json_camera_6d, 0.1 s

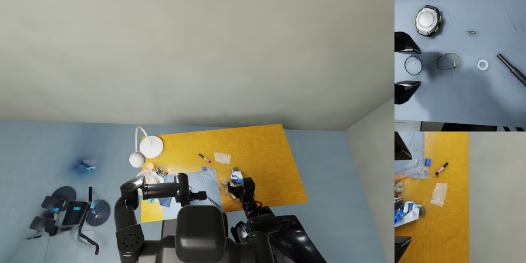R 235 281 1156, -10 -42 90, 99 -9 7, 107. L -75 455 1307, -1 46 89, 12 88 -45, 44. Camera 1391, 2 -45 -89
{"right": {"position": [0.235, 0.281, 1.156], "rotation": [-0.050, -0.903, -0.427, 0.993, -0.089, 0.071], "gripper": 0.107}, "left": {"position": [-0.075, 0.455, 1.307], "rotation": [0.993, -0.099, 0.061, 0.116, 0.883, -0.454], "gripper": 0.044}}

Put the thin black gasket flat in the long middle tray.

{"right": {"position": [0.236, 0.281, 1.156], "rotation": [-0.050, -0.903, -0.427, 0.993, -0.089, 0.071], "gripper": 0.107}, "left": {"position": [-0.079, 0.454, 1.314], "rotation": [0.994, -0.091, 0.068, 0.112, 0.888, -0.445], "gripper": 0.042}}
